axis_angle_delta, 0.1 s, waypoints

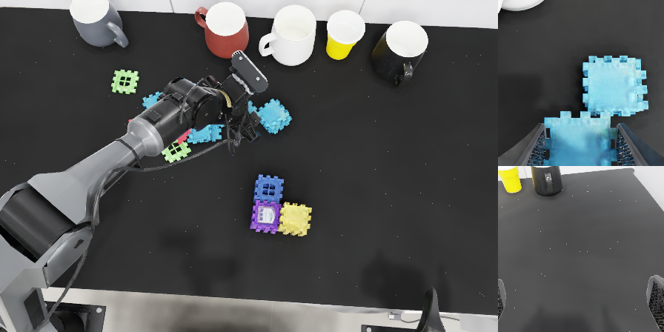R 97 -330 201, 89 -13 -44, -15 -99 -2, 100. L 428 2 54, 36 -35 -86, -74 -67 -4, 49. Camera 98 -28 798, 28 2 -96, 8 -100 0

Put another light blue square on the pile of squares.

right position: 0.0 0.0 0.0; rotation: -0.84 -0.22 -0.49 0.1
left position: 0.3 0.1 0.5; rotation: -0.23 -0.79 0.56 0.7; gripper: 3.9
